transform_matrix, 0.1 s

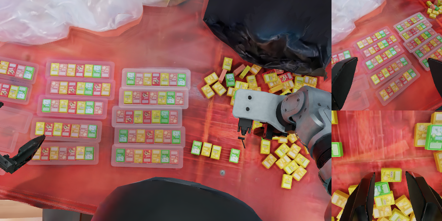R 299 -101 25, -3 26 -97, 100 5 -2, 33. L 152 276 180, 74 -32 -59, -35 -93 5, 82. Camera 103 27 799, 21 6 -98, 29 -96 0
right matrix: -0.040 0.999 -0.029 0.299 0.964 0.046 0.260 -0.101 0.261 -0.018 -0.965 0.025; gripper: 0.033
left matrix: 0.570 -0.355 0.741 0.152 -0.171 -0.933 -0.315 0.276 0.803 0.053 -0.593 0.180; gripper: 0.082

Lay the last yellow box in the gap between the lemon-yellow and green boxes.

right matrix: -0.019 1.000 -0.012 0.304 0.968 0.022 0.251 -0.109 0.251 -0.007 -0.968 0.020; gripper: 0.034
left matrix: 0.570 -0.356 0.741 0.152 -0.171 -0.933 -0.316 0.276 0.804 0.054 -0.593 0.180
